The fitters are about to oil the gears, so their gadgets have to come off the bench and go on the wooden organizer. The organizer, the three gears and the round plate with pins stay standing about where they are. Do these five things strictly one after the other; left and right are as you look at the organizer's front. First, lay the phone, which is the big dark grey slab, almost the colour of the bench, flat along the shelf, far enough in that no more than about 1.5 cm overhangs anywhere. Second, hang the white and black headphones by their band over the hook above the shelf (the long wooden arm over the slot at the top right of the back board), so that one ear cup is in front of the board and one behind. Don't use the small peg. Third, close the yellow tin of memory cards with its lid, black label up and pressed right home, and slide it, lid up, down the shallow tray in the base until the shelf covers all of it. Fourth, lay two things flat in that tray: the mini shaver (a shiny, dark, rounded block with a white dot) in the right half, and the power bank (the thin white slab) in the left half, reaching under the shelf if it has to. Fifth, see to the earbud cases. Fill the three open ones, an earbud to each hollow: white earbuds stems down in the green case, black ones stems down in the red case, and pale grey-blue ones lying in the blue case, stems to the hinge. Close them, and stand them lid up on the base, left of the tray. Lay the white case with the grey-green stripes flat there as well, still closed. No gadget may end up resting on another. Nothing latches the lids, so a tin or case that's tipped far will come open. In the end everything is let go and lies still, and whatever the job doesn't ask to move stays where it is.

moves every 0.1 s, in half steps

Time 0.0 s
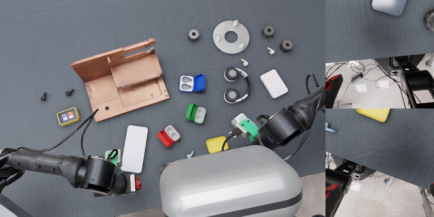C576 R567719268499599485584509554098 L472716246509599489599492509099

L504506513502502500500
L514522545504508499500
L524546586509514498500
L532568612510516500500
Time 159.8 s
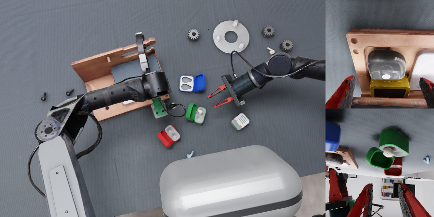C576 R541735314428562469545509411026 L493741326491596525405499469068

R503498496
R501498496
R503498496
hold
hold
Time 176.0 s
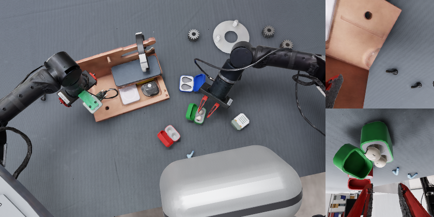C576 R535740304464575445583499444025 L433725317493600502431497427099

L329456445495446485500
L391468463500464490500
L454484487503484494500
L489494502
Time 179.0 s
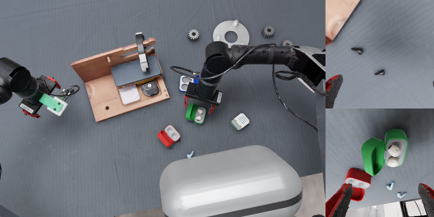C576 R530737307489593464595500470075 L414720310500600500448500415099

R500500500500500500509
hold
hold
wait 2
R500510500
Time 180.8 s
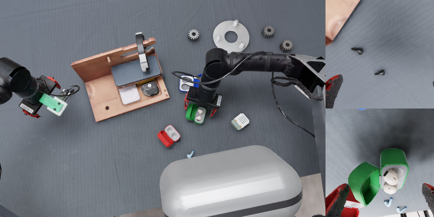C576 R532748308490593464595499470080 L414720310500600500448500415099

R507496493500502502500
R511486496
R515482499
R517480497
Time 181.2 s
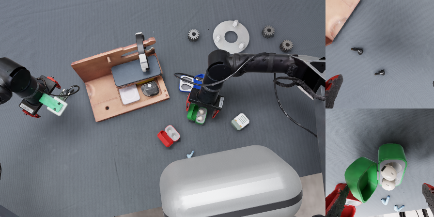C576 R533747306489593464596500471080 L414720310500600500448500415099

R519478496
R519480497
R519484497
R519486496
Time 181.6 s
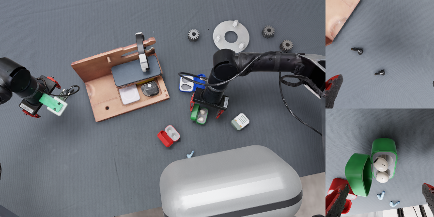C576 R537744305489593464596500471080 L414720310500600500448500415099

R522488494
R522494492
R522498492
R515500495
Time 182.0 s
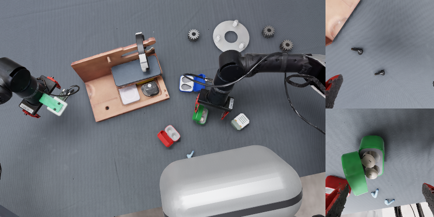C576 R540743304489593464596500471080 L414720310500600500448500415099

R515502495
R515504495
R517504495
R513506494
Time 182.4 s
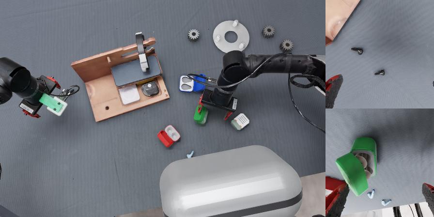C576 R543743304489593464595500470080 L414720310500600500448500415099

R511504494
R512502492
R513502494
R513502496
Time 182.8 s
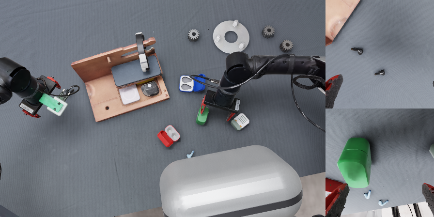C576 R545743303489593464595500470080 L414720310500600500448500415099

R507502495
R503484496498500500519
R500468498498500500519
R500474500500502502510
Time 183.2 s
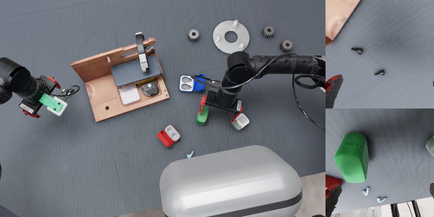C576 R546741302489592463595500470098 L414720310500600500448500415099

R501486504
R502494500
R500496500
hold
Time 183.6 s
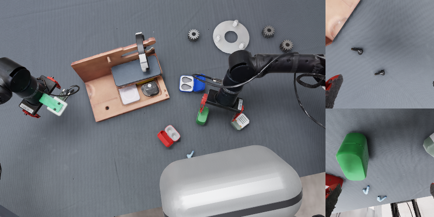C576 R546740302489593464595500470098 L414720310500600500448500415099

hold
R519480508500500498500
R564436527
R616386543
R648354547505504497500
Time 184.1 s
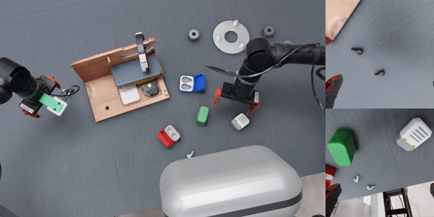C576 R559725305490592462596499472098 L414720310500600500448500415099

R640356533504506499500
R597396516506506503500
R545452509506504503500
R515486505
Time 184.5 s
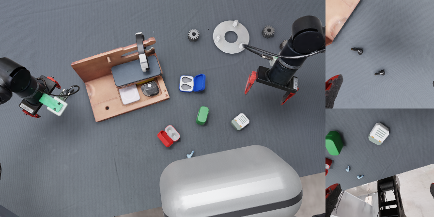C576 R575709309488593465595501469098 L414720310500600500448500415099

hold
hold
hold
hold
L510488500500502500482
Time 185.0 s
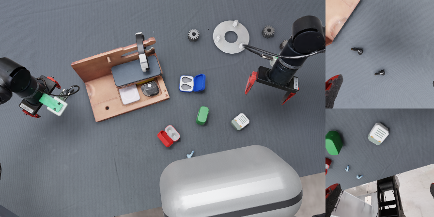C576 R575709309488593465595501469098 L414720311500600500448500415095

L522474500500502502482
L535456499500500502490
L545446498
L553436500
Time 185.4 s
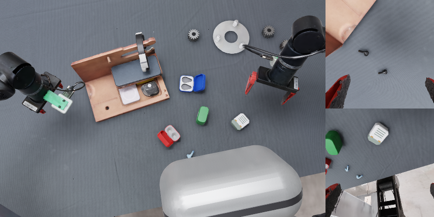C576 R575709309488593465595500470098 L421711310499600500449500414081

L555430500
L536456501
L514484501
L503502496
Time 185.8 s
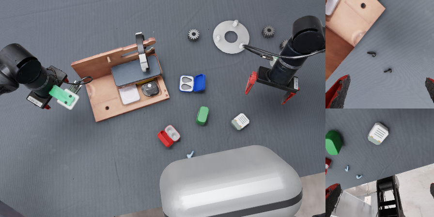C576 R575709309488593464595500470098 L427703311499600501448500415081

L501504496
L499504496
L501504496
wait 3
L519512506499500496500
L577544525497500485500
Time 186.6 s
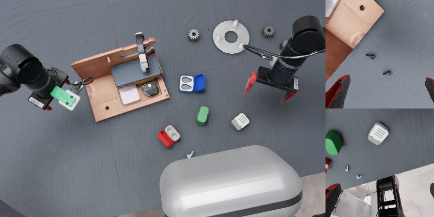C576 R575709309488593464595500470098 L429706311501600500449501414081

L657584542493498470500
L736616541488496457500
L791630521482494448500
L695582505488500467500
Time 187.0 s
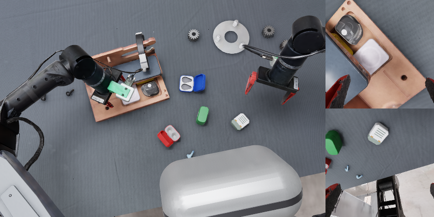C576 R575709309488593464595500470098 L472727317530595492455507411081

L704574486484496466500
L747572478476482457500
L694558468480494468500
L684540454481498470500
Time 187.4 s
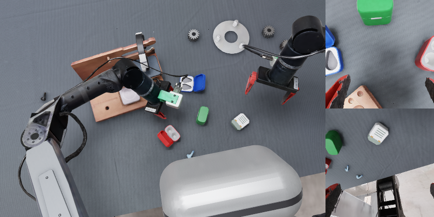C576 R575709309488593464595500470098 L509739312551584482461504408081

L664524470481486470500
L644524460482492476500
L576508474492500488500
L518496503
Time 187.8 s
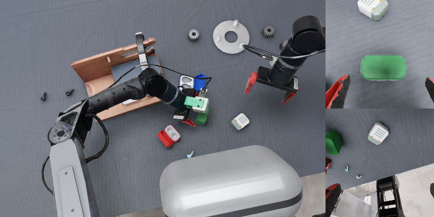C576 R575709309488593464595500470098 L532743306563574478468499405081

L496498511
L497498507
L497498507
L497498507
L499498506
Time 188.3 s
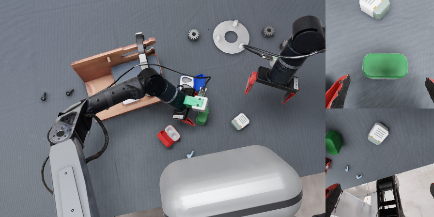C576 R575709309488593464595500470098 L532743307564574479468500405081

L499498504
hold
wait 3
L504508501
L508516500502498500500
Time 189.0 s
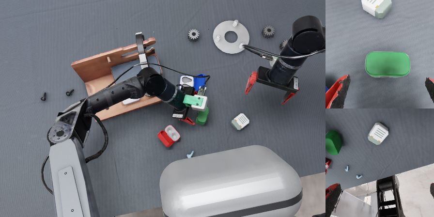C576 R575709309488593464595500470098 L532743308564574480469501405081

L513522498
L516522491
L518522489
L518520491
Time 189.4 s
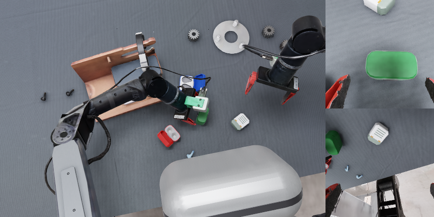C576 R575709309488593464595500470098 L533747308564575481470501405081

L516520493
L516518493
L514518492
L514520492
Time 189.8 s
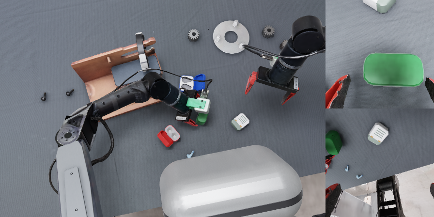C576 R575709309488593464595500470098 L535750307564575481470501405081

L514520492
L516518491
L512512492
L509506494
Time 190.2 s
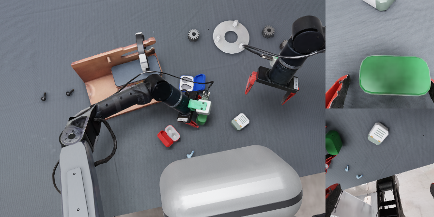C576 R575709309488593464595500470098 L536752307564575481470501405081

L505502495
L505502495
L505502495500500500460
L505502497500500500460
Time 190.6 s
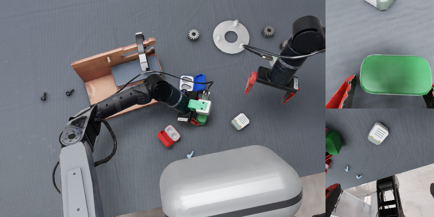C576 R575709309488593464595500470098 L536753307564575481470501404066

L505502495498500500460
L505502497498500500460
L503502496498500500460
L501502496500500500460
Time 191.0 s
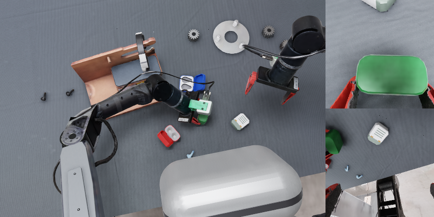C576 R575709309488593464595500470098 L537752307564575481470501405058

L498486498
L496472499
L497456493
L495444493
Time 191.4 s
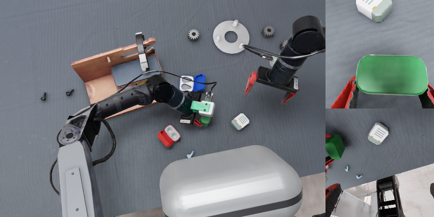C576 R575709309488593464595500470098 L538747304564574480470500405058

L498434477
L500430467
L497456481
L494482501
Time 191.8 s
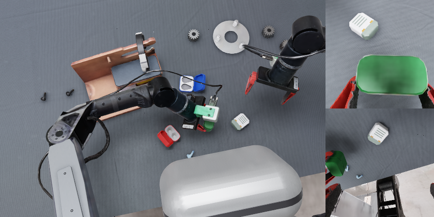C576 R575709309488593464595500470098 L539738298564574480469500405058

L492496509
L495496507
L497494507
L497494507
L497494507
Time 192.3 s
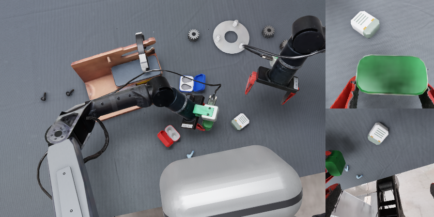C576 R575709309488593464595500470098 L538738299564575480470501405058

L497496504
hold
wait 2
L498500502
L491502502499496504490
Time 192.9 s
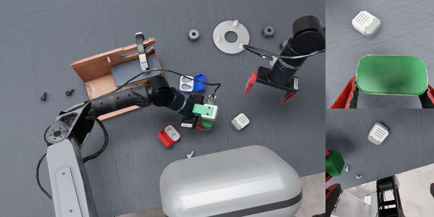C576 R575709309488593464595500470098 L538737299564575481471501404058

L481504503497492507490
L467504502496490509490
L456506504495486513490
L446506506495482517490
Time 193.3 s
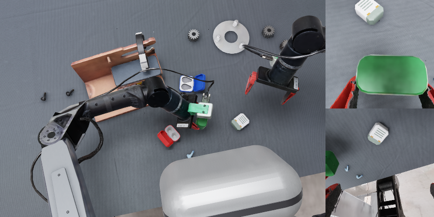C576 R575709309488593464595500470098 L532738300560579484480495402058

L438504506495478517490
L431504507496476520490
L423504510496472522490
L419502509496468520490
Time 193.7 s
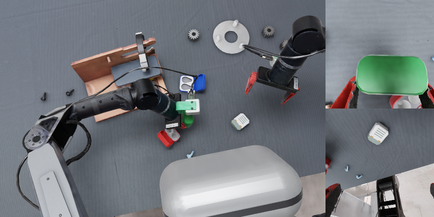C576 R575709309488593464595500470098 L519738302551586492501490401058

L413498510498464520490
L409496509498462522490
L406492511500460520490
L407490509501456518490
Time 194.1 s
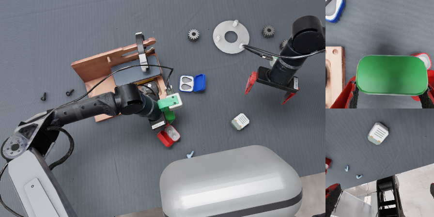C576 R575709309488593464595500470098 L502737304539592504532490406058

L405488508503454519490
L405484508505454517490
L407480507507454516490
L407478505508452514490
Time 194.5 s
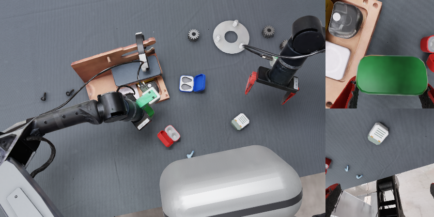C576 R575709309488593464595500470098 L484734305525595518563498422058

L411474505510452510490
L416472504511452508490
L420470501513454507490
L427470500513456505490
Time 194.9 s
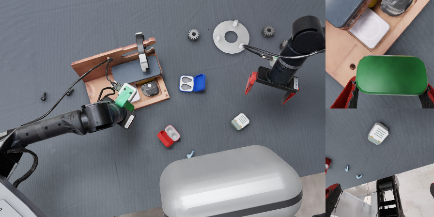C576 R575709309488593464595500470098 L469728306513594532586506449058

L431470499514460503490
L437470498514462503490
L443472497512466502490
L452474497512472500490
